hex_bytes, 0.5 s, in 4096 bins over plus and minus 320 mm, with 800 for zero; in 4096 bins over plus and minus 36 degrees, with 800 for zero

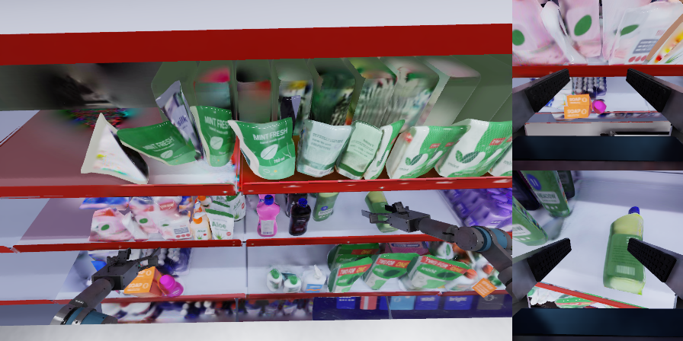R 445 781 562, -18 66 73, 97 1 23, 92. L -391 781 401, -1 65 76, 100 0 1, 92. Base. Camera 848, -1 71 71, 100 1 0

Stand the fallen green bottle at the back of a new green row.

89196F8F36546DD95A0097FD7FC7FD800800800028800800812
